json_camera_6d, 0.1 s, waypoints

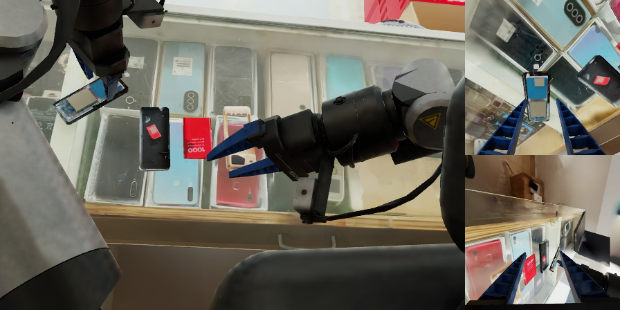R -9 12 707, -88 29 38, -47 -40 -79, 59. L -212 -112 793, -12 51 85, 66 68 -31, 49. Camera 690, 12 -49 -86
{"right": {"position": [-0.009, 0.012, 0.707], "rotation": [0.074, 0.871, -0.485, -0.474, -0.397, -0.786], "gripper": 0.059}, "left": {"position": [-0.212, -0.112, 0.793], "rotation": [0.743, -0.526, 0.415, 0.659, 0.684, -0.312], "gripper": 0.049}}

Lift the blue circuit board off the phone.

{"right": {"position": [-0.009, 0.012, 0.707], "rotation": [0.074, 0.871, -0.485, -0.474, -0.397, -0.786], "gripper": 0.059}, "left": {"position": [-0.215, -0.119, 0.791], "rotation": [0.747, -0.524, 0.410, 0.654, 0.691, -0.308], "gripper": 0.049}}
